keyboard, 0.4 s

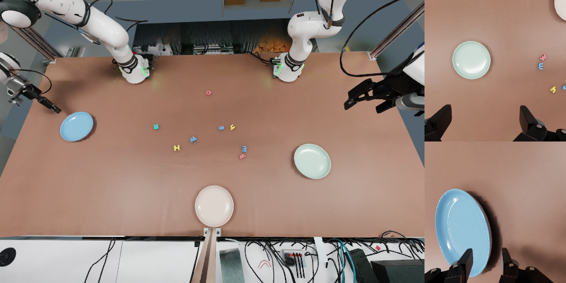R -969 861 522, 47 80 -38, -62 60 50, 42. L 434 442 261, -3 100 -1, -99 -3 13, 88. Camera 935, -2 94 34, 100 3 0

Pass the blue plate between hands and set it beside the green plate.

R> d15 f22 s12 x1
